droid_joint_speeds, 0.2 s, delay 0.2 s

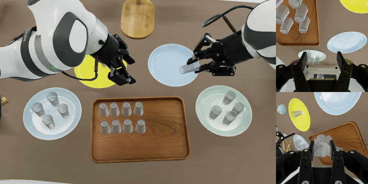R joints 23 -17 -4 -141 48 134 11, 442 -143 202, 9 63 -77, -36 -70 -61, 33. L joints -29 -5 -9 -133 -45 143 -97, 437 33 156, 4 -55 -84, 100 10 -1, 67. Camera -16 3 850, 49 1 -87, 6 -100 2

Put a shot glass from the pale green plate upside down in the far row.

[0.13, 0.39, -0.12, 0.22, 0.96, -0.33, -1.03, 1.00, 0.10, 0.04, 0.26, -0.04, -0.92, -0.46, 0.96, 0.23]
